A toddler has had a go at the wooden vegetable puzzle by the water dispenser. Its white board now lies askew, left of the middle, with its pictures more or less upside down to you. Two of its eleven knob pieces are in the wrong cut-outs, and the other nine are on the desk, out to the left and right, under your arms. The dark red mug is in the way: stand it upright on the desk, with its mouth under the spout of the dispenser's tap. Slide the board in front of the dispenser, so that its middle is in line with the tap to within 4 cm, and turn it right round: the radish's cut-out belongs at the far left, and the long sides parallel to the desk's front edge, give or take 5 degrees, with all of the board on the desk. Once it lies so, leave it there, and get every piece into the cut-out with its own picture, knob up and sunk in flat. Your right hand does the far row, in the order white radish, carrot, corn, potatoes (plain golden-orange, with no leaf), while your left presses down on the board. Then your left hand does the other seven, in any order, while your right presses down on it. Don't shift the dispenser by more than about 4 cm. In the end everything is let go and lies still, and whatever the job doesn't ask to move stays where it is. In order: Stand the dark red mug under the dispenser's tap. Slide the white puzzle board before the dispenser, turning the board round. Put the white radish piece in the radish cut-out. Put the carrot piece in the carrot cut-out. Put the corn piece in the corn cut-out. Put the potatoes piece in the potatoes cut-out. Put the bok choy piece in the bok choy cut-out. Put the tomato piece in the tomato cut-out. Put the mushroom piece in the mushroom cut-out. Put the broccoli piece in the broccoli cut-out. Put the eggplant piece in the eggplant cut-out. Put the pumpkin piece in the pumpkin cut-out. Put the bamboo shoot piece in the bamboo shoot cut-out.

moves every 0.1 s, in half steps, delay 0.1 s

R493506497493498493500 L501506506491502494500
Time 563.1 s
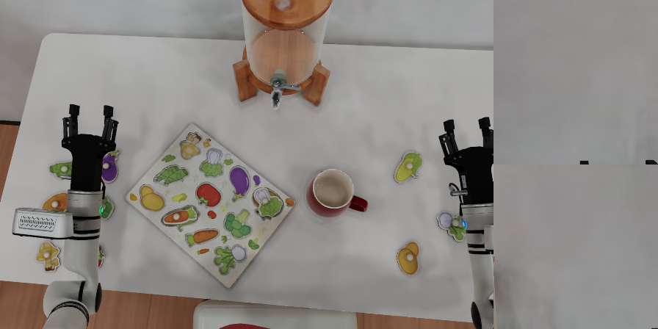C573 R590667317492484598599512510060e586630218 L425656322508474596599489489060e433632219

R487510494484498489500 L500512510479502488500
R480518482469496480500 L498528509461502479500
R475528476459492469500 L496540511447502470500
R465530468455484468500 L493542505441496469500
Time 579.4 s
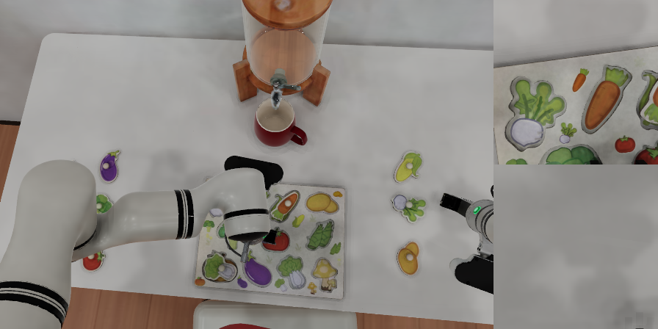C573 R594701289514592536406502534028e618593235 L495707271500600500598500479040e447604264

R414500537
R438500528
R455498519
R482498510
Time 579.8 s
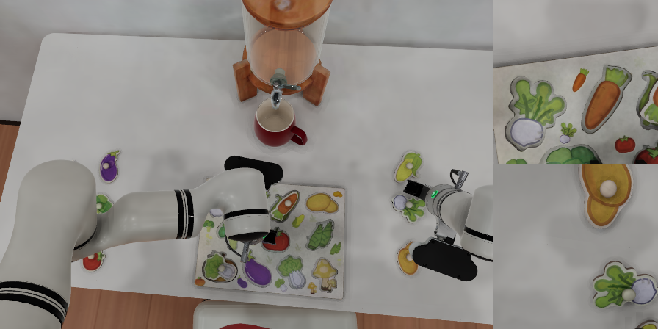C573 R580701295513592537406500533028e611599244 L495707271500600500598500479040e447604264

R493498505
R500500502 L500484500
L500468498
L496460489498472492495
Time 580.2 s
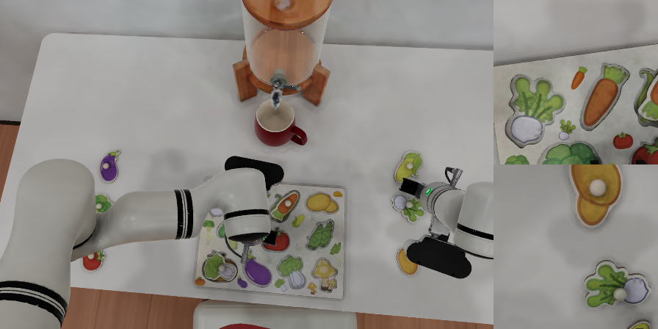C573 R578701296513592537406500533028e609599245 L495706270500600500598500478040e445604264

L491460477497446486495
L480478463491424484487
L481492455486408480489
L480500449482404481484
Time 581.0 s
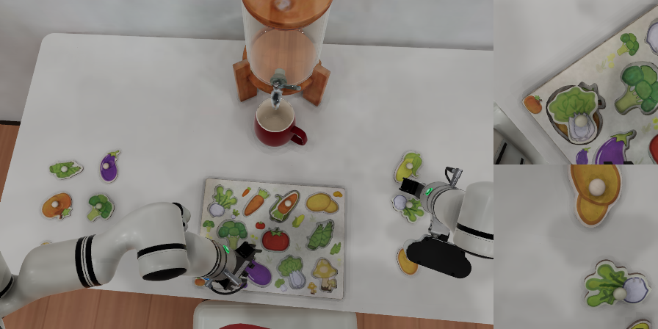C573 R578701296513592537406500533028e609599245 L492699253529596495554489584011e418614246

L484530460471434487492
L489536478484462493500
L494538491495488497500
L500522500
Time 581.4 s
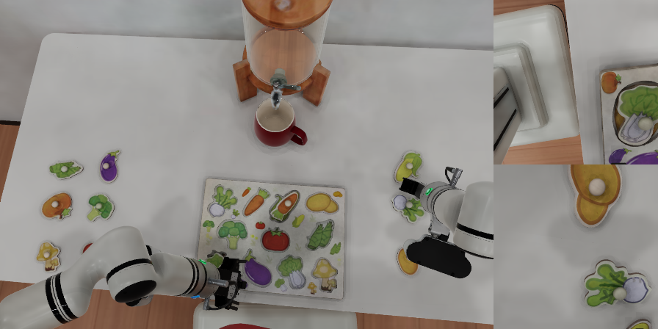C573 R578701296513592537406500533028e609599245 L489705247538592493518500598000e411619230

L502506500
hold
hold
hold
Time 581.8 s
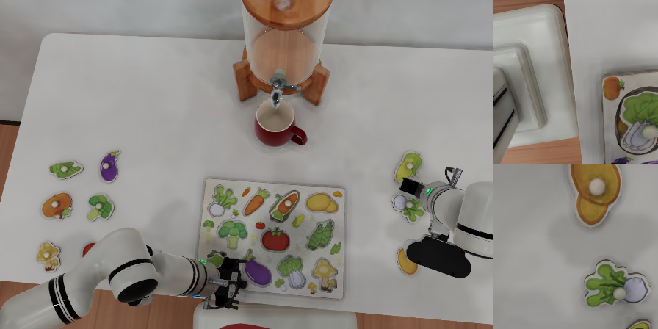C573 R578701296513592537406500533028e609600245 L489706247539592493517500598000e412619229

R495504483 L502502498
R490510467 L502506498
R486520458 L500506500
R489524463500498502500 L498504500
R493522477500498502495
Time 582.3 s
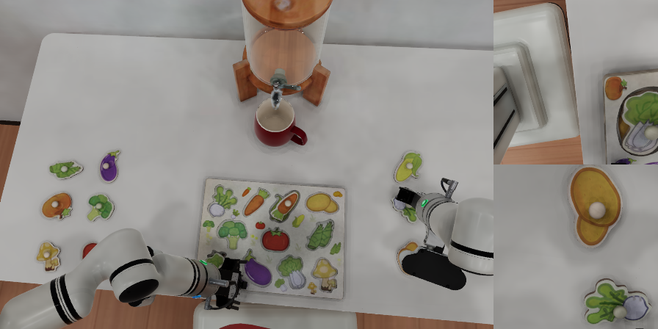C573 R576703291513592538406500533028e609602243 L490707247539592493517500598000e412620229

R498520488498500500495 L500504500
R498514498498500500491 L500504500
R500512498500500500493
R500506498500500500480 L498502500
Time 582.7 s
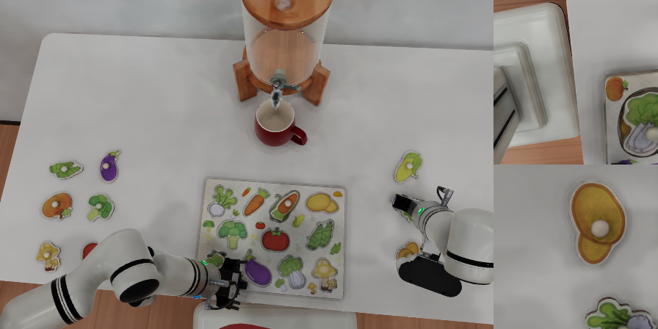C573 R576706289513592537405500533019e609605241 L490708247539592493517500598000e412620229

R499504496498500500483 L498504500
R502502498500500500489
R502502498500500500489
R501502496498500500489
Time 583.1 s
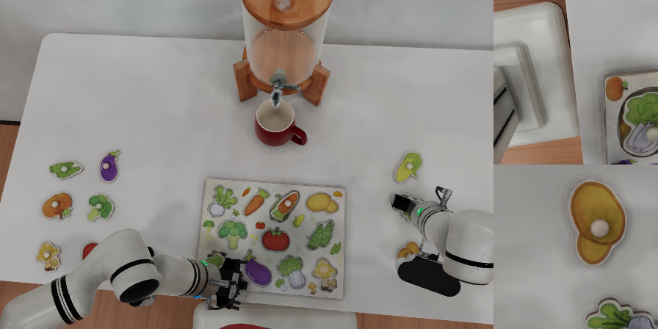C573 R576707289512592538405500532013e609605241 L490708247539592493517500598000e412620229

R501502496
R499486496e505498495
R500472498e509490496
R476462501500488500490
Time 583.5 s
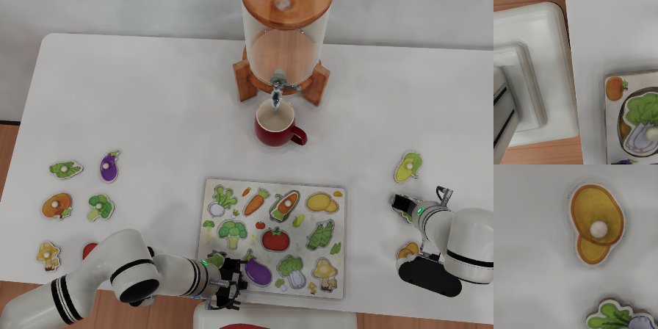C573 R575705289512592537405499532013e609605241 L490708247539592493517500598000e412620229

R453456501502478498490
R407470506502462500490
R379490506500448500490
R360496505500444502490
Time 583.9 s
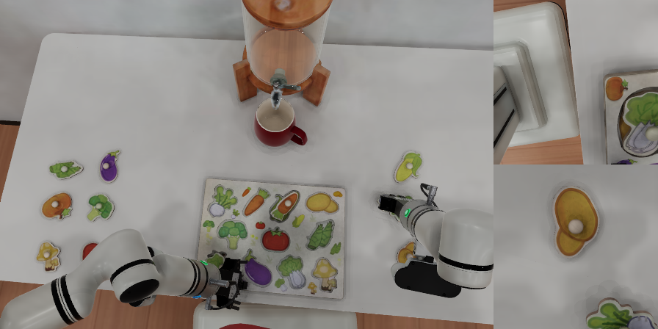C573 R563699289506592538401501512013e606603246 L490708247539592493517500598000e412620229

R359496507502444502490
R361498507502444502490
R360498505500444502490
R360496503500444502490
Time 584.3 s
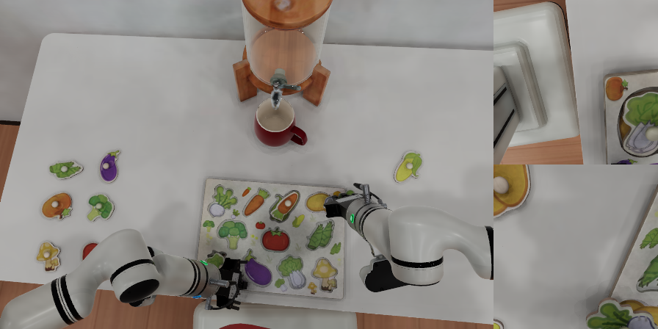C573 R535699289489592537404500471013e593604256 L490708247539592493517500598000e412620229

R360494503500444502490
R360496503500444502490
R360496505500446502490e408490528
R362496503500446500490e402490519
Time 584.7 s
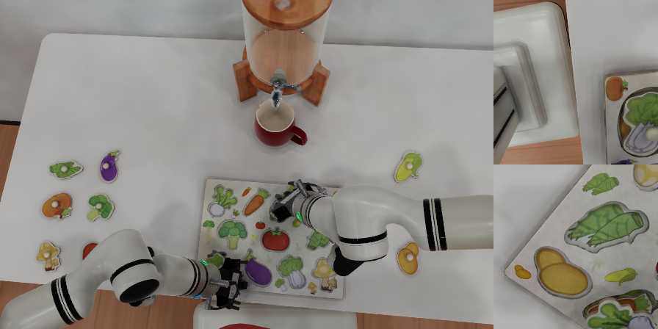C573 R507699290475592530424500435013e576601265 L490708247539592493517500598000e412620229

R361496499500448502490
R375500498500454502490
R392504499500460502490
R433514499498478502490
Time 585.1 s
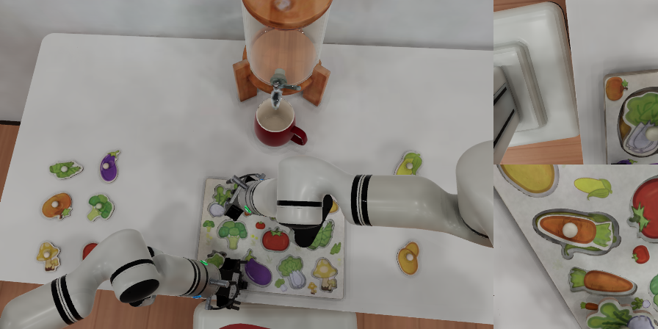C573 R482700290466592519454501411013e557599267 L490708247539592493517500598000e412620229

R467524496498494502490
R491520498
R495506497
hold
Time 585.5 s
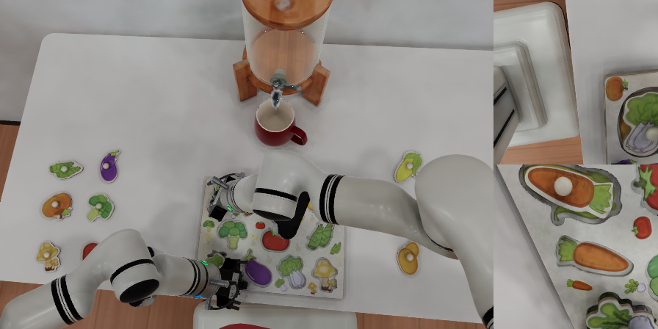C573 R475703290464592516460500408013e549601264 L490708247539592493517500598000e412620229

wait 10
R498504498 L498504500
R498508498 L498504500
R498508498 L498504500
R500508500 L496504501
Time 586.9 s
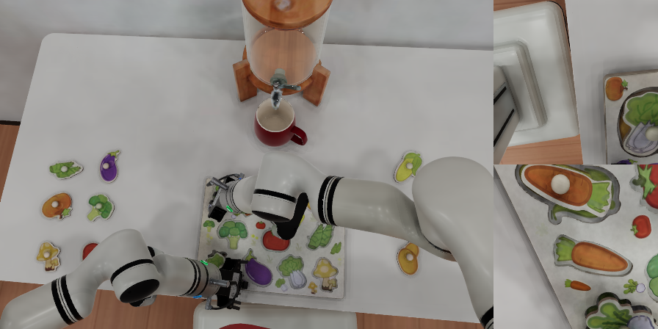C573 R475704290464592516460501408013e549602264 L490708247539592493517500598000e412620229

R500508498498500498514 L496504501
R500506498498500498506 L496504501
L496504501
L496504501
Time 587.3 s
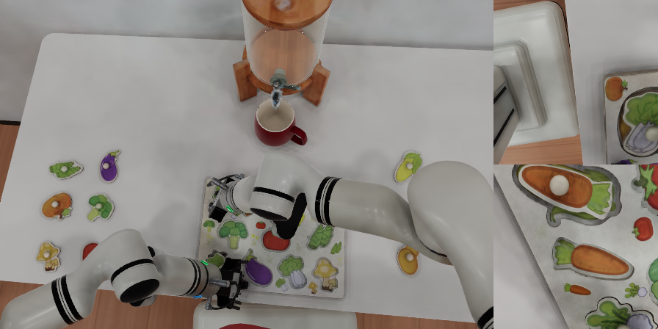C573 R475705290464592515460500408020e548602263 L490708247539592493518500598000e412620229

R505498503 L496504501
R507498507 L496504501
R504500497 L496504499
R497500484 L496504499
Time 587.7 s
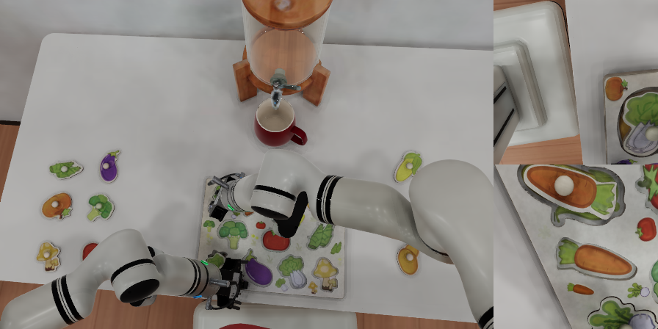C573 R475705290464592515460500408018e548602263 L490708247539592493517500598000e412620229

R493500497 L496504501
R496500519 L496504501
R495500507 L496504501
R493500485 L496504501
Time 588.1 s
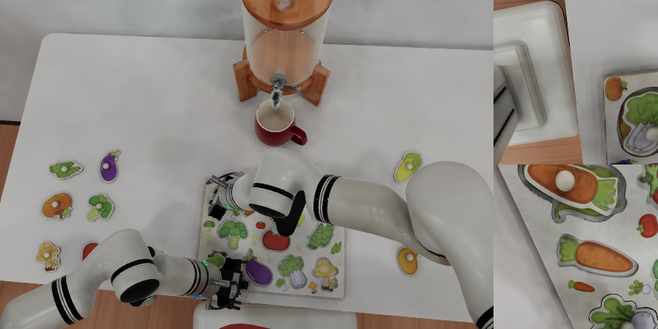C573 R474705291464592515460500408018e548602263 L490708247539592493517500598000e412620229

R497500486 L496504501
R504500501 L496504501
R507500505 L494504501
R504500501 L494504501
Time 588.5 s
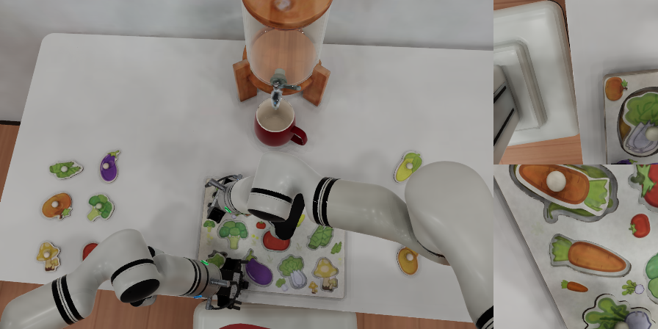C573 R474705290464592515461500408018e547602263 L490708247540592493517500598000e412620229

L496504499
L496504499
L494504501
L494504501
L496504501
L496504501
L494504501
L494504499
L496504499
L494504501
L494504501
R502484502498504500500 L496504501
R504468501496508501500 L498504500
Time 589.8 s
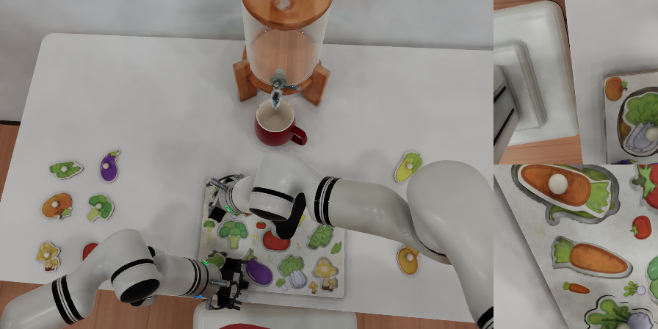C573 R475705290464592515460499408018e548602264 L490708247540592493518500598000e412620229

R523468502485536499505 L498502500
R539476501475562499505 L498502500
R553488500471576498500
R559498499469586496500 L498502498
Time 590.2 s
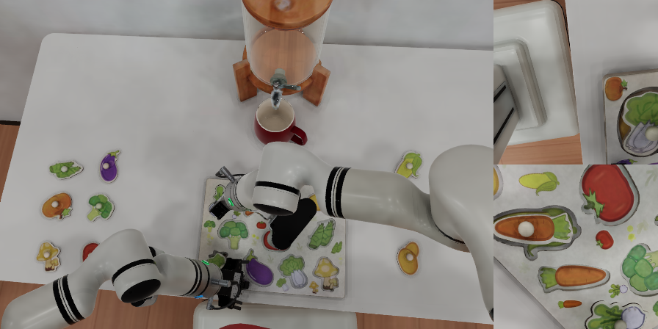C573 R480699289469594513431487429022e552599266 L491708247540592493517500598000e412620229

R561502498470590494500 L498502498
R558502497472592493500e512490508
R558502497476592492500e512488508
R558500497478592492500
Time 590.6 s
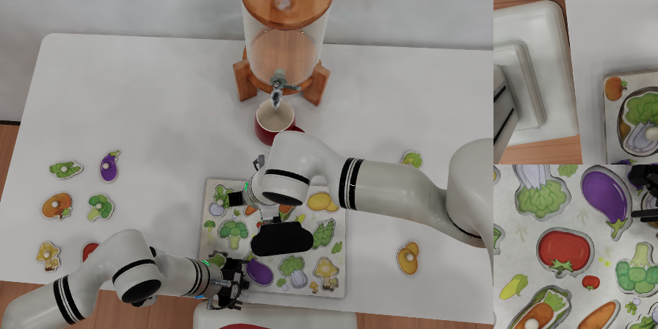C573 R493700288481598509402482495023e555598267 L491708247539592493517500598000e412620229

R556500497482592491500
R560502496484592491500
R558500495486592491500
R558500497487594488500
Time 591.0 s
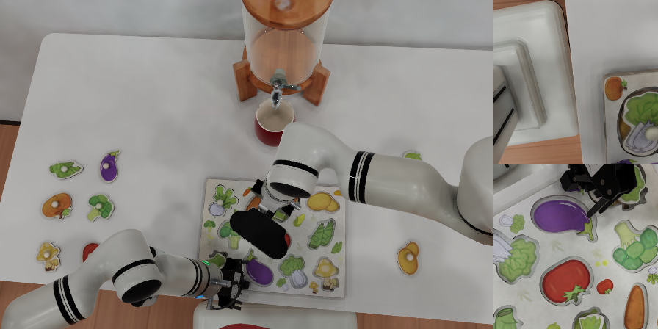C573 R505700287492600505423491564023e558598268 L491708247539592493517500598000e412620229

R558502497491594487500
R560502496493594485500
R554502495497584486500e505494503
R548502497500576488500e503494504
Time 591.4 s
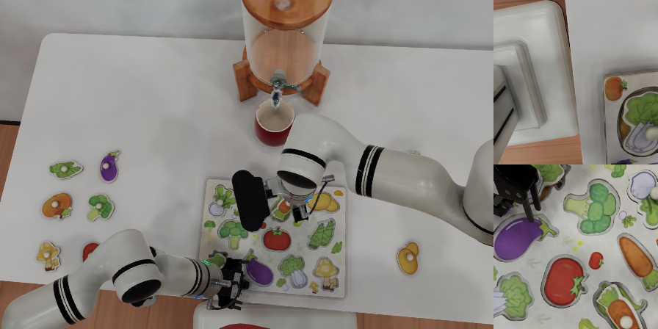C573 R517700286504600500484500599023e560598268 L491708247539592493517500598000e412620229

R533498500500550492500
R520498500501532494500
R510500500499516496500
hold
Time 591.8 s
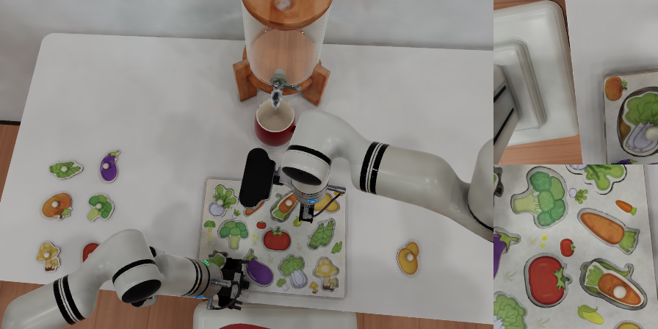C573 R523700286510600499519500598023e560597268 L491708247539592493517500598000e412620229

hold
R497500496
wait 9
R488502502
R479506506
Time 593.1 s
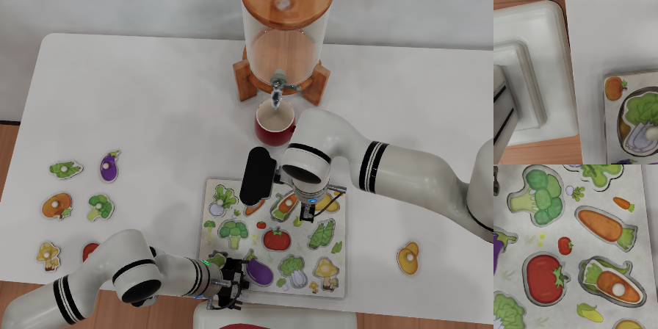C573 R523700286510599498520500598023e559598268 L491708247539592493517500598000e412620229

R461510510500498500507
R449514510500498502507
R456516505
R476518501
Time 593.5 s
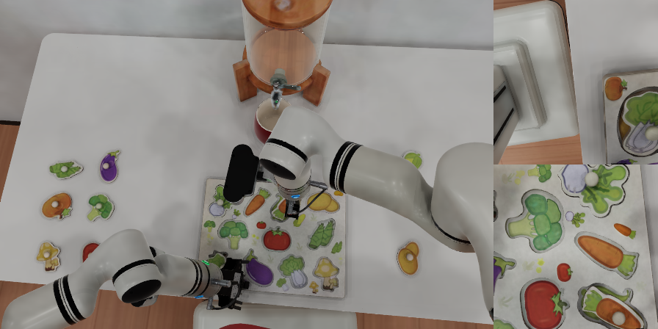C573 R516703288509600498519500598029e551599266 L491708247539592493517500598000e412620229

R490518502500500498493
R496518501500500500493
R498514500500500500489
R500512500500500500493
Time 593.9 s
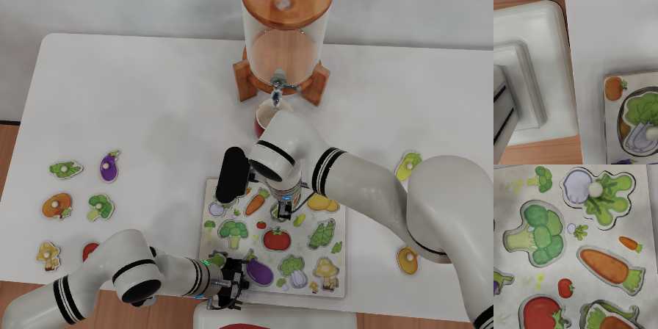C573 R514706288510600498518500598022e545600264 L491708247539592493517500598000e412620229

R500506500500500500480
R498502500500500500483
R500500502500502500489
R500500502500500500489e501492506
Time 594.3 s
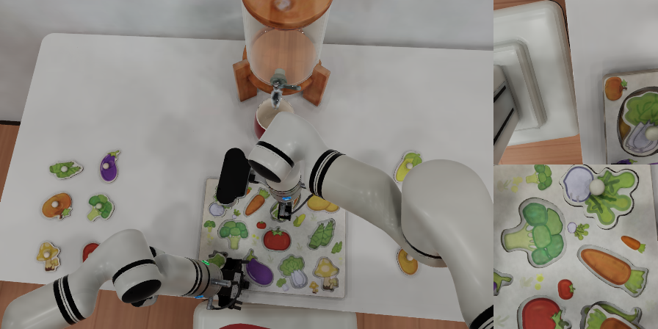C573 R514707288510599498519501598013e544601263 L491708247539592493517500598000e412620229

R502500502502500500489
R501484504
R500470502
R498462502500472500490
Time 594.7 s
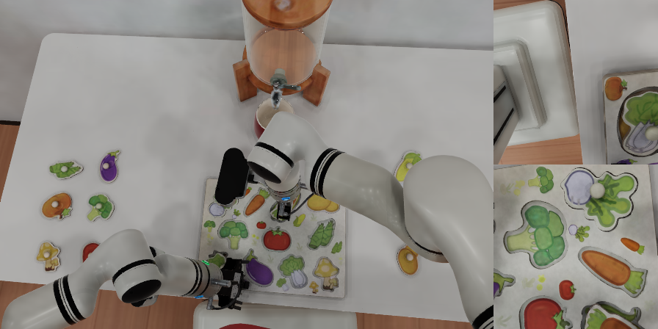C573 R513705288510600498519500598013e545599264 L491708247539592493517500598000e412620229

R493462504500444500490
R488478502500424500490
R484492503502408500490
R482500500502406500490
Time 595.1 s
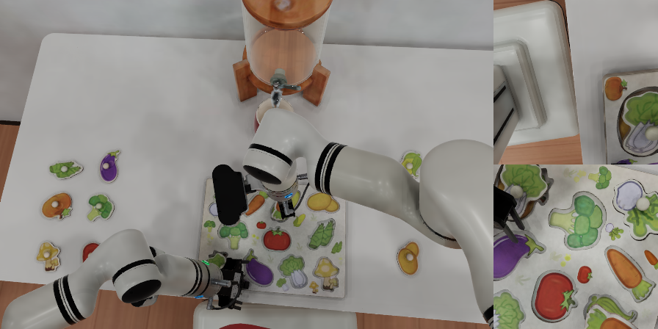C573 R511699288509600502472500596013e547595267 L491708247539592493517500598000e412620229

R481500498502406500490
R484500499502406498490
R482500500500406498490
R482502500500406500490
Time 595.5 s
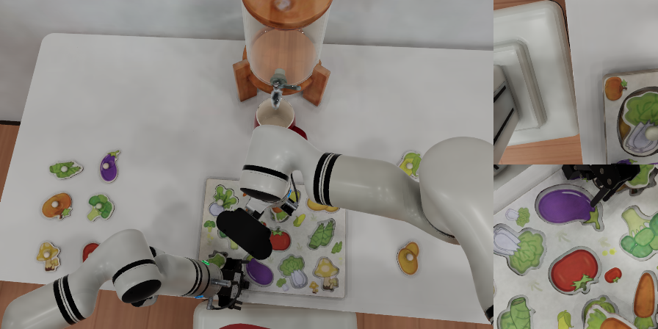C573 R506699289505599509415500552013e548594267 L491708247539592493517500598000e412620229

R483502497500406500490
R485502497500406500490
R485502497500408500490
R487502494498408498490
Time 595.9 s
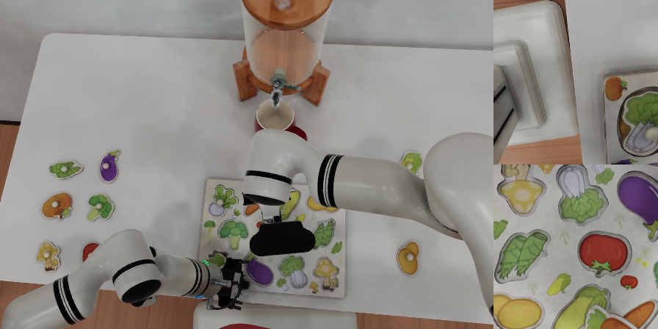C573 R501699289498599511402500480013e549593268 L491708247539592493517500598000e412620229

R487504494498408498490
R485504497500410500490
R482504493498410500490
R484510493498420498490
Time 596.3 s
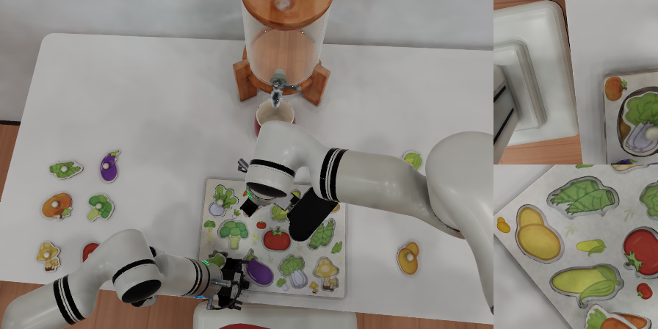C573 R497699289492599507441500419013e548593268 L491708247539592493517500598000e412620229

R487516494498430498490
R493528493498456498490
R497534495498484500490
R498522492498494500490
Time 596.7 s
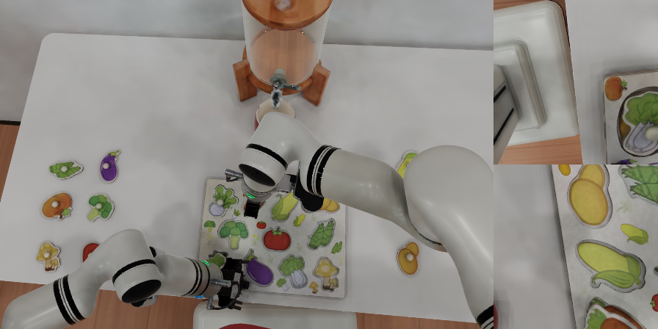C573 R494702289490599502481500402013e544596265 L491708247539592493517500598000e412620229

R501510494
R502504498
hold
hold
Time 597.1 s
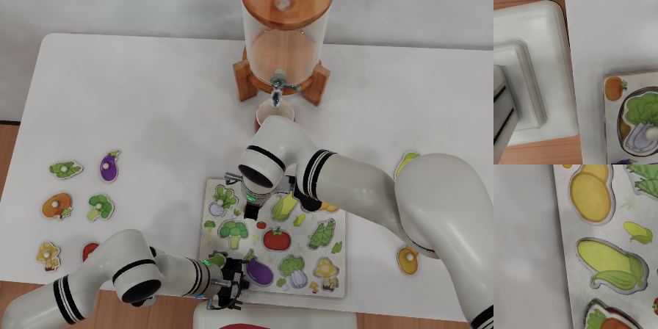C573 R494704288490599501483500401013e543597264 L491708247539592493517500598000e412620229

hold
hold
hold
hold
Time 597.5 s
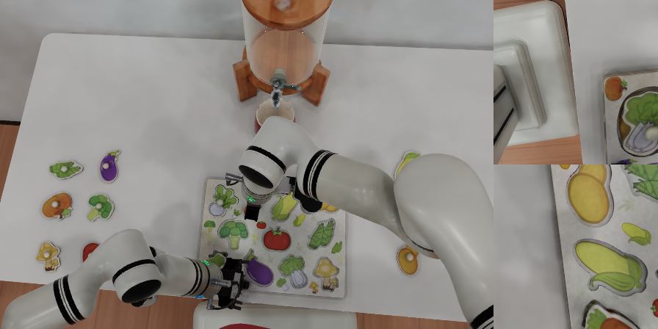C573 R494705288490599501483499401013e543598264 L491708247539592493517500598000e412620229

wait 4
R500502500 L496504501
R500504500 L496504501
R502508500 L494504499
R502510498 L494504499
R499508496500500500514 L492504500
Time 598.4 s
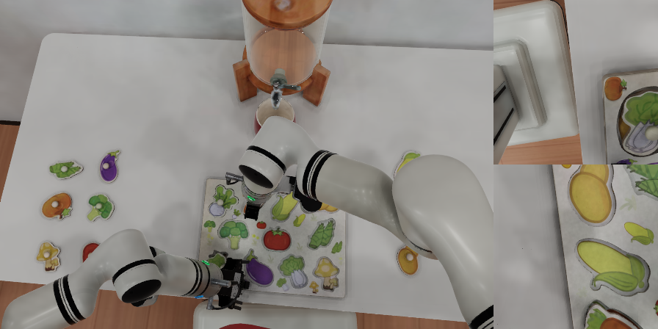C573 R494705289490599502483500402013e543598264 L491708247539592493518499598000e412620229

R499508496500500500506 L492504500
R500504498 L492504500
L492504500
R507502503 L492504500
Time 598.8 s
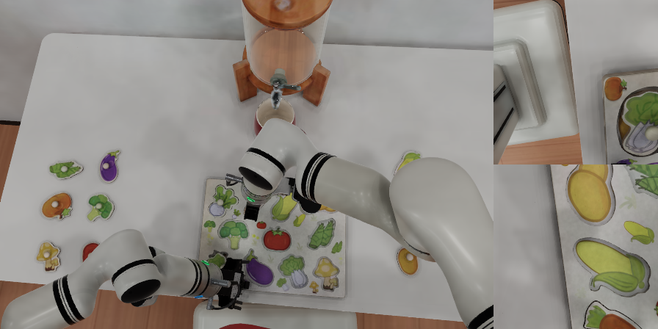C573 R494706288490599502482500402018e543598264 L491708247540591493518499598000e412620229

R511502506 L494504499
R507500496 L494504499
R501500484 L494504501
R491500498 L494504501
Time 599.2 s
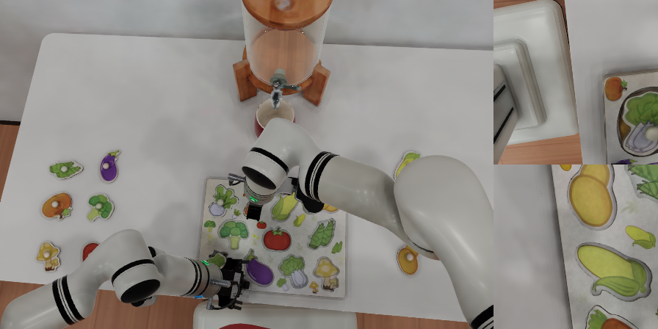C573 R495706288490599502482500402018e543598264 L491708247540591493517499598000e412620229

R487500519 L494504499
R491500504 L494504499
R493502483 L494504499
R500500490 L494504499
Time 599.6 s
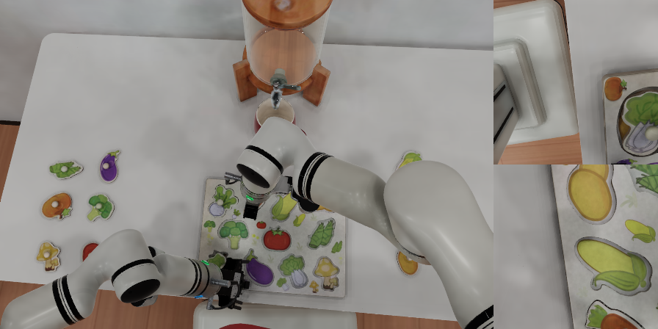C573 R493706288490599502482500402018e541599263 L491708247540591493517499598000e412620229

R509500504 L494504499
R507500505 L494504499
L494504499
L494504499
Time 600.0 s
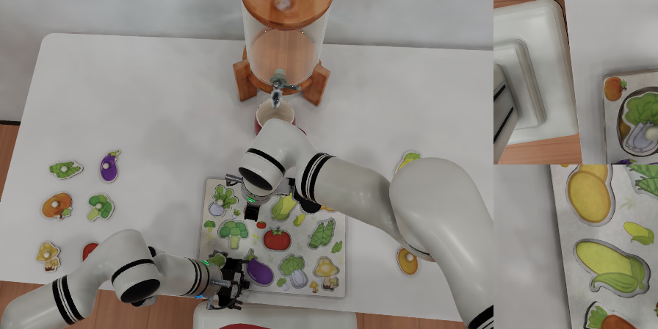C573 R494706288490599502482500402018e543598264 L491708247540591493517499598000e412620229

L494504499
L494504499
L494504499
L494504499
L494504499
L494504499
L494504499
L494504499
L494504499
L494504499
R502486500 L496504501
R502472500 L498502500
R535466511503494495505
R565466520504486491505 L498502498
